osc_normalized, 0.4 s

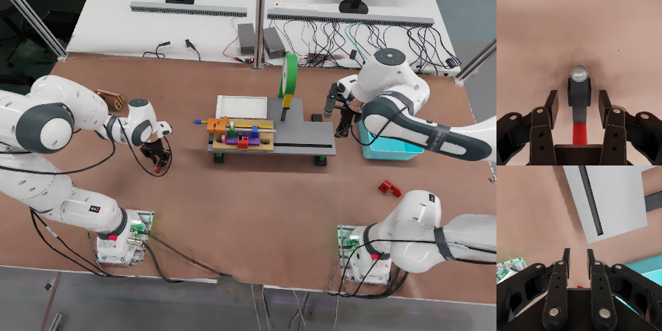R 343 -330 330, 1 0 -100, 96 -28 1, 22. L 307 429 27, -27 2 -96, -12 -99 1, 44. Camera -163 -22 1113, 41 2 -91, 7 -100 1

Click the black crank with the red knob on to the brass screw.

[0.000, 0.000, 0.000, 0.000, 0.000, 0.000, 0.50, -0.002, 0.004, -0.002, 0.000, 0.000, 0.000, -0.01]
